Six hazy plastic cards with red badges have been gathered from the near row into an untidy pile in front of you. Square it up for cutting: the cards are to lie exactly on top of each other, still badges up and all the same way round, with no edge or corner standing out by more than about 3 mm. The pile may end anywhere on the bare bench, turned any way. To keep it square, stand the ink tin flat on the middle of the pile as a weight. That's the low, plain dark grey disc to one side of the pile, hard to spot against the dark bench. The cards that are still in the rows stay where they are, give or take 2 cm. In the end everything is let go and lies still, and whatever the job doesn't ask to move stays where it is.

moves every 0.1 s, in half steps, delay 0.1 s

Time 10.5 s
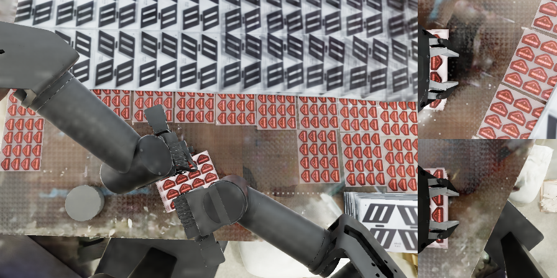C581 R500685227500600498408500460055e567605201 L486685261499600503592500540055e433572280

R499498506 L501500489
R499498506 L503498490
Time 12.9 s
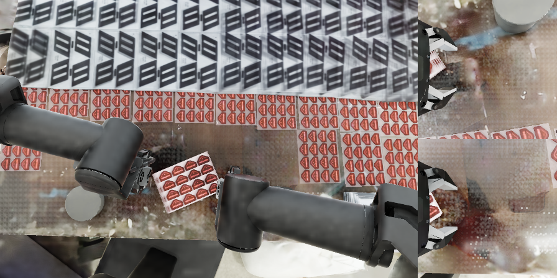C581 R524685243500600499499499400079e573572220 L462684248501600500514499599080e401603265

R495502573502440496500 L501508411497408505500e467542448
R489506564502448496500 L502512419497416510500e471544446
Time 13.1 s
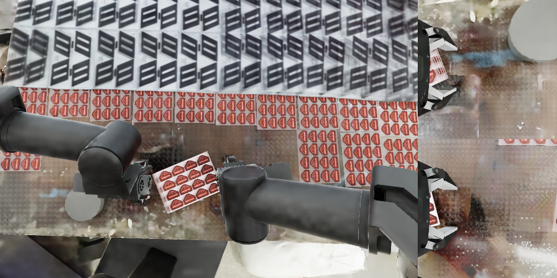C581 R523685250500600500522499402079e568567226 L464684240503600501485500599080e398607261

R490504544502466496500 L498514441497448510500
R493502523501480498500 L502510463496476503500
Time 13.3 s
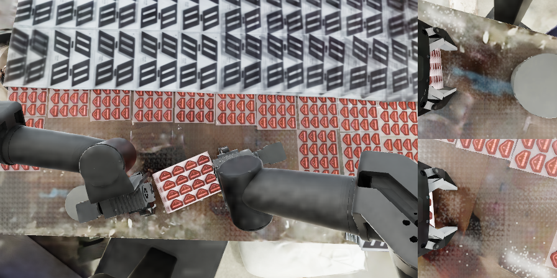C581 R522686255501600500535500406079e565564229 L463685233499600500464500593080e396610257

R495504511500490500500 L506506487498490499500
R500506504 L502506496
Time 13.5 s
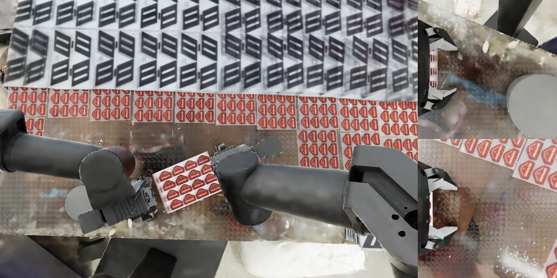C581 R521686256501600501539500408079e563564230 L464686232499600499460500592080e396611255

R500508500 L501508503
R498508499e509518491 L499508502
